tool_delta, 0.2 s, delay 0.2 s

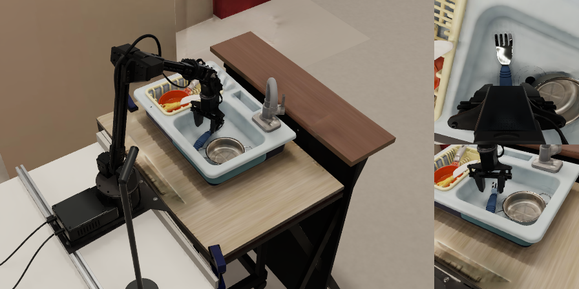R -23 965 1073, -2 100 -3, 83 0 -56, 40. Camera 1041, 0 69 72, 100 0 0

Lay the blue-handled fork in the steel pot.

R506499520500503497499
